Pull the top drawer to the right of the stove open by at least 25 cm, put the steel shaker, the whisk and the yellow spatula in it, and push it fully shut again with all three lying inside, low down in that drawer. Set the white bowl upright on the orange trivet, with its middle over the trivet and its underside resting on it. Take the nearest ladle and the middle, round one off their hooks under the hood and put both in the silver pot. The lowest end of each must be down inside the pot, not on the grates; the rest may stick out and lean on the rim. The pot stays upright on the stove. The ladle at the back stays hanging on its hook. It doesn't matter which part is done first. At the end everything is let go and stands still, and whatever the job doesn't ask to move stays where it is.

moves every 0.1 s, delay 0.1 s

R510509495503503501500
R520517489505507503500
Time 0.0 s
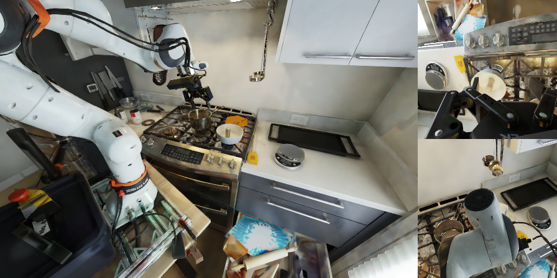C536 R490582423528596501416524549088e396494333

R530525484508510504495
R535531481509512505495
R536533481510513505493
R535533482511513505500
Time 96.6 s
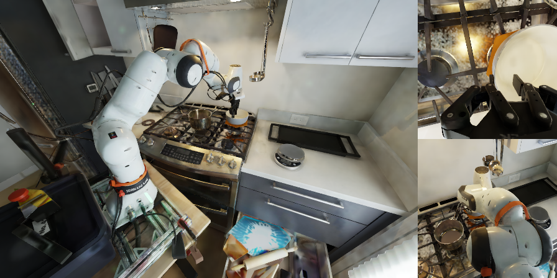C536 R543627497510599513547483586038e467525398

R493449447501479479500
R491454445501478479500
R490455445501478478500
R490453447502478478500
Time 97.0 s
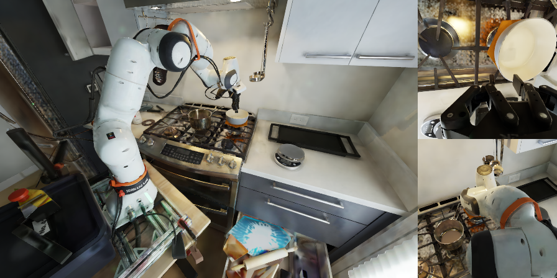C536 R546614488526595519526474593038e460511389

R490450451502478478500
R491448454502478478500
R493446459502478478500
R494445464502478478500
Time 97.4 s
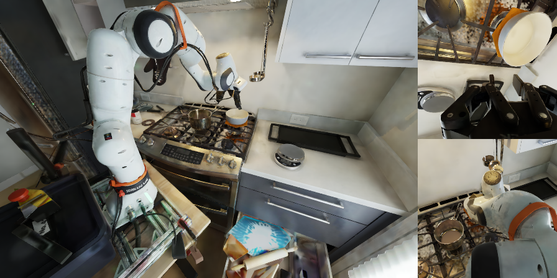C536 R548601477540587529500468595038e451501379

R495444470502478478500
R496443475502479479500
R497443480502480479500
R495455485501485484500
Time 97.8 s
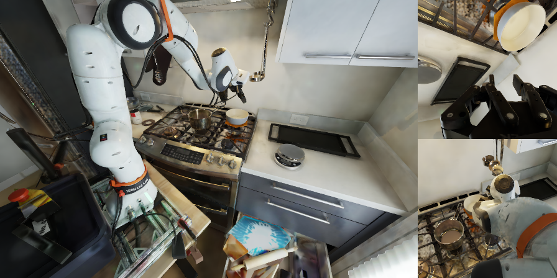C536 R551587470549576542474467591038e444495372

R495459487501486485500
R495467490500489488500
R499464491500488486500
R500465492500489487500
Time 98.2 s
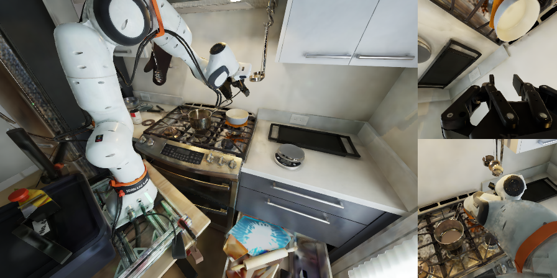C536 R553576469552569550458469586038e439493370

R503459493500488485500
R503461496500490487500
R507453499501487485500
R505462500501490488500
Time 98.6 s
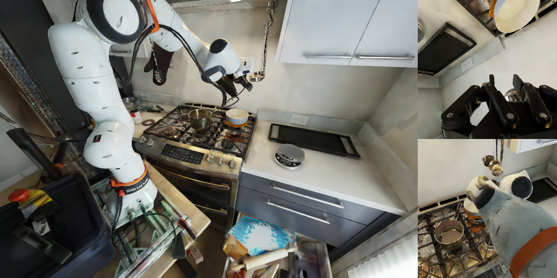C536 R554568467554563556447474580038e436492369

R508453501501486485500
R510443503502483483500
R513434504502480480500
R515427504503479479500
